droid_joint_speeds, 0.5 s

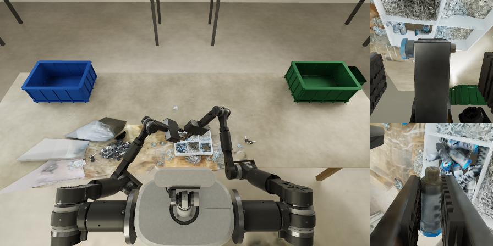R joints -56 103 88 -75 28 108 8, 540 -22 137, -11 58 -81, 15 -80 -58, 11. L joints -114 -103 126 -98 -32 87 -149, 537 2 161, 12 -70 -70, 98 18 -1, 56. Camera -146 1 1275, 57 -1 -82, 0 -100 1

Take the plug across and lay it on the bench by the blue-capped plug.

[0.01, -0.02, -0.04, 0.00, 0.03, -0.01, 0.03, 1.00, 0.01, 0.02, 0.03, -0.01, 0.00, -0.03, -0.02, 0.31]
